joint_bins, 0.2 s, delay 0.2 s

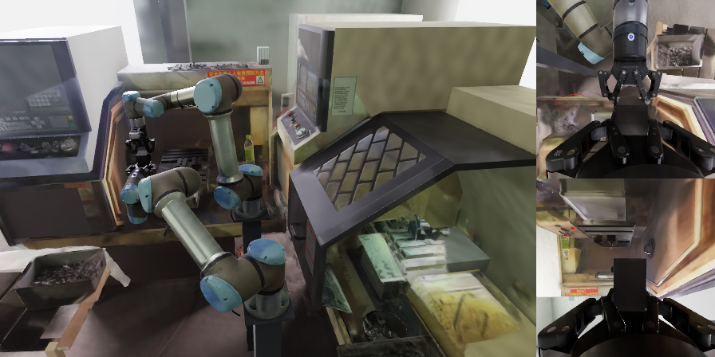R joints 214 -20 57 -218 -125 0, -506 500 517, 1 100 1, -100 1 0, 58. L joints 233 -82 98 -106 -90 54, -505 501 549, 0 0 -100, -100 1 0, 52. Camera -108 -1063 1223, 13 88 -47, 99 -14 0

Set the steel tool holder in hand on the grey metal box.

128 128 128 128 128 128 255 128 128 128 128 128 128 36
